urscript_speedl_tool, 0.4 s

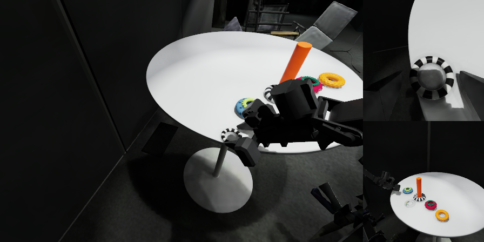R 149 389 315, -59 67 45, 60 -1 80, 74. Camera 407, -1 72 69, 100 1 0

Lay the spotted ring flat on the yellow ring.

speedl(in_tool([-0.001, 0.000, 0.002, 0.00, 0.00, 0.00]), a=5)
rq_move(39)
